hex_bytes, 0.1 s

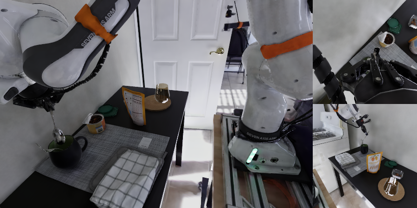R -369 283 450, -22 86 46, 90 0 43, 12. Camera 534, -2 54 84, 100 4 0

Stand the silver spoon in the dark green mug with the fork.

7C781187A800800800FFF
